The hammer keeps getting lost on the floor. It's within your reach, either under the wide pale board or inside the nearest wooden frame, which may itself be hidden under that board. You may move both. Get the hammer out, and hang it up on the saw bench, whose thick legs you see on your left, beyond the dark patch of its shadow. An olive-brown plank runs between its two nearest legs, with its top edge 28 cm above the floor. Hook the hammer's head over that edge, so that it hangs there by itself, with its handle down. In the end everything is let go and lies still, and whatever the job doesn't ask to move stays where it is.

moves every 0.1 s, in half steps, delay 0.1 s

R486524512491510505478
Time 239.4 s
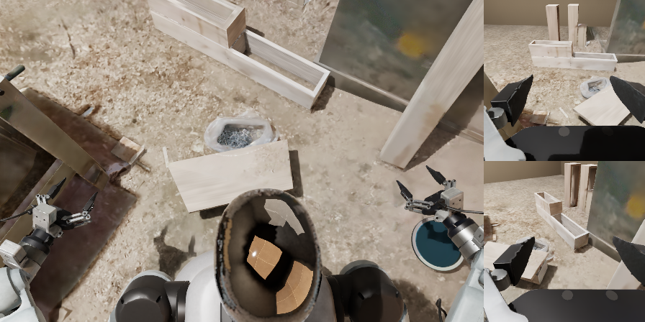C571 R614745333459526587591503542092e600739189 L393742321536529589592506461093e414728177

R472548522480520511478
R465538516484514509483
R462534518486514508494
R466548523482520511500e495494493
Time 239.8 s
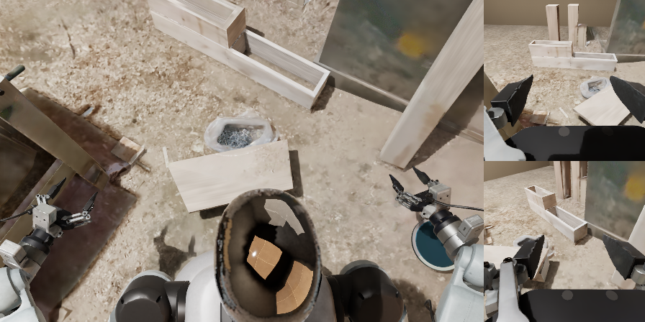C571 R611753337468534588595511530071e598740188 L393742321536529589592506461093e414728177

R465534516486512510500e508478489
R461538514484512509500
R464552522480520511500
R462534518488512510500e515492505
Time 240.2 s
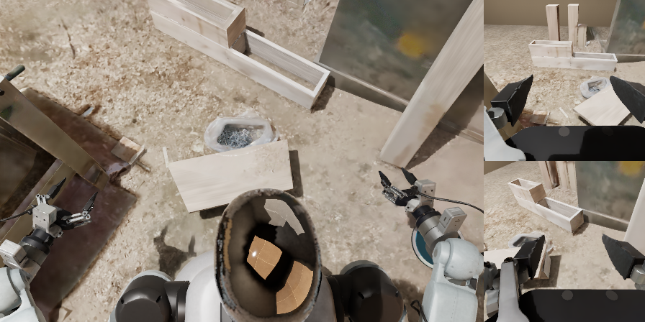C571 R607762340478543587597521514071e598739188 L393742321536529589592506461093e414728177

R462530520488512510500e527488509
R464554520478520510500
R460534518484512509500
R460528522488512510500e532504526
